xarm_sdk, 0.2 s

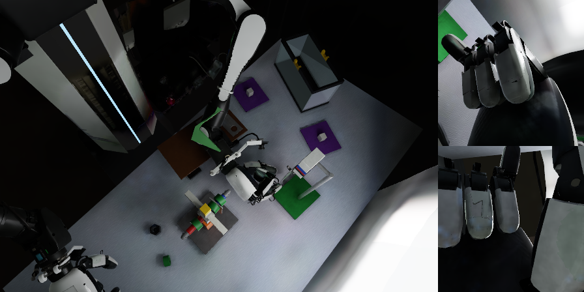R 410 -292 74, 35 69 -63, -89 45 0, 44, tips 39 102 69, 40 34 75, 23 74 8, 39 72 -5, 53 72 -17. L 495 204 71, 39 56 -74, 88 -47 10, 27, tips 30 -99 71, 31 -46 74, 19 -74 9, 32 -73 -5, 47 -73 -20. Camera 541 -50 857, -27 23 -93, 65 76 0
right.set_servo_cartesian([410.5, -291.8, 74.0, -180.0, 50.7, -116.6])
right.set_gripper_position(390)
right.move_thumb(38.9, 101.8, 68.7)
right.move_index(39.8, 33.9, 74.7)
right.move_middle(23.4, 73.8, 8.2)
right.move_ring(38.6, 71.8, -4.9)
right.move_little(52.8, 72.4, -16.7)
left.set_servo_cartesian([494.9, 204.3, 71.4, 172.1, -42.0, 67.0])
left.set_gripper_position(243)
left.move_thumb(30.5, -98.8, 71.3)
left.move_index(31.0, -45.9, 73.9)
left.move_middle(19.4, -73.8, 8.8)
left.move_ring(32.0, -72.8, -4.8)
left.move_little(47.3, -72.7, -19.9)

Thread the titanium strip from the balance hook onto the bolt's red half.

right.set_servo_cartesian([410.6, -291.6, 74.1, -180.0, 50.6, -116.6])
right.set_gripper_position(427)
right.move_thumb(39.0, 101.3, 68.6)
right.move_index(39.8, 34.1, 74.7)
left.set_servo_cartesian([491.4, 192.9, 75.7, 172.0, -42.1, 67.2])
left.set_gripper_position(322)
